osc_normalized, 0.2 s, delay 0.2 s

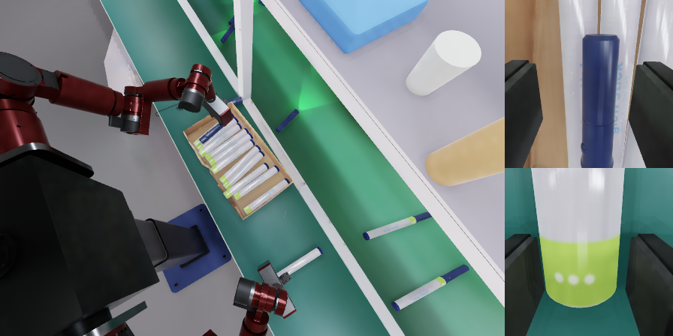R 359 -325 17, 5 1 -100, 1 -100 -1, 38. L 468 294 91, 7 2 -100, 24 -97 0, 39. Camera 344 -169 940, 16 25 -96, 87 -49 2

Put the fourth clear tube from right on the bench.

[0.000, 0.000, 0.062, 0.000, 0.000, 0.000, 0.02, 0.000, 0.000, 0.000, 0.000, 0.000, 0.000, 0.03]
